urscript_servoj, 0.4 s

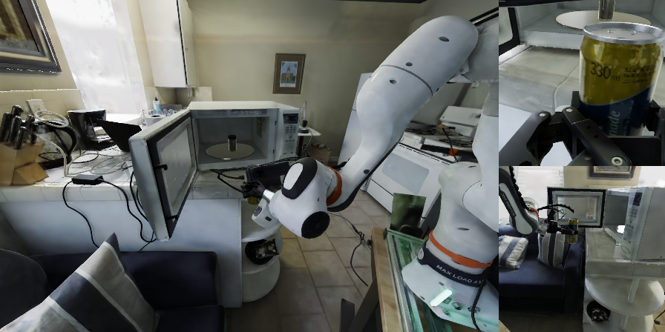R joints 14 12 11 -136 -107 114 -35, 605 67 640, 77 -60 -23, -61 -79 1, 58. Camera 323 587 982, 45 -79 -41, -86 -50 2
servoj([0.2455, 0.2057, 0.1913, -2.3677, -1.8754, 1.9971, -0.6024])
rq_move(85)

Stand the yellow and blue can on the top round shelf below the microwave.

servoj([0.2807, 0.3456, 0.1935, -2.3595, -1.8756, 1.8519, -0.4703])
rq_move(204)
